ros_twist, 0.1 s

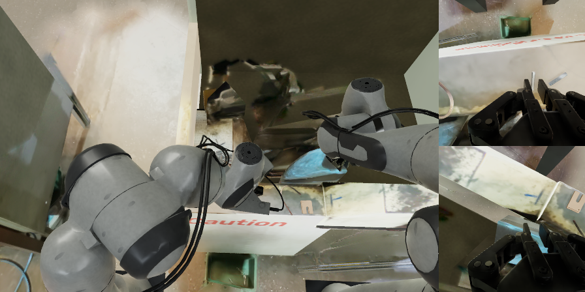R 413 -333 367, -20 -13 -97, -47 88 -2, 21. L 335 -16 251, -1 0 -100, 11 99 0, 18. Camera -6 34 1321, 44 3 -90, 5 -100 -1

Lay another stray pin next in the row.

right_twist: {linear: {x: 0.000, y: 0.000, z: 0.000}, angular: {x: 0.00, y: 0.00, z: 0.00}}
right_gripper: {position: 0.022}
left_twist: {linear: {x: 0.008, y: 0.006, z: 0.095}, angular: {x: 0.00, y: 0.00, z: 0.00}}
left_gripper: {position: 0.018}
